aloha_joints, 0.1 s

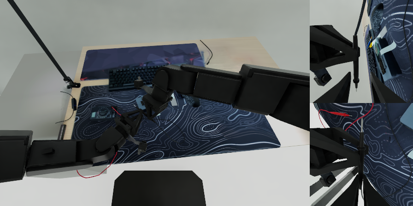R joints -54 17 83 -89 -89 -14 75, 434 40 140, -40 32 -86, 67 -53 -52, 6. L joints 32 -43 -99 97 -52 29 -36, 449 81 128, 78 -61 -13, -10 8 -99, 32. Torso joints 40. Base. Camera 221 25 601, 51 0 -86, 0 -100 0
[0.567, -0.754, -1.725, 1.695, -0.913, 0.503, -0.631, 0.32, -0.936, 0.304, 1.454, -1.552, -1.559, -0.243, 1.307, 0.06, 0.040, 0.000, 0.000, 0.000]

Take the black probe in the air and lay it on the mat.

[0.567, -0.754, -1.725, 1.695, -0.913, 0.503, -0.631, 0.29, -0.936, 0.304, 1.454, -1.552, -1.559, -0.243, 1.307, 0.00, 0.040, 0.000, 0.000, 0.000]
